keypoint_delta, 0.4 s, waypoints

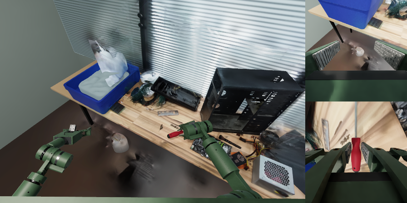R 185 851 525, -17 88 45, 32 48 -82, 27. L -435 772 507, -2 66 75, 100 3 0, 85. Base. Camera 903, 0 72 69, 100 0 0

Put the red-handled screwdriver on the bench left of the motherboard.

R501509503508513476491487520 B500500500
